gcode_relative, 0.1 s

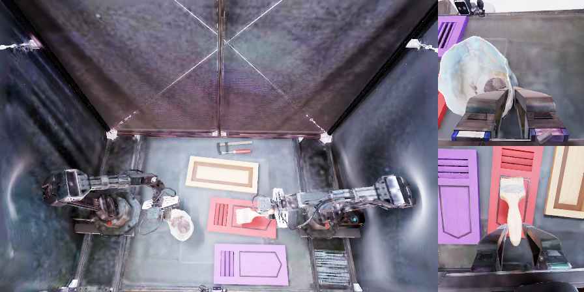R -9 -209 154, -1 41 -91, 100 4 0, 27. L -35 219 103, -61 -21 -77, -14 98 -16, 5. Camera -217 4 1241, 43 0 -90, 1 -100 1

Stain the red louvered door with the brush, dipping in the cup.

T1 G91 G1 X-0.4 Y-0.9 Z-8.3 A0.0 B0.0 C0.0 S15.8
T2 G91 G1 X0.6 Y-0.4 Z0.0 A0.0 B0.0 C0.1 S2.8
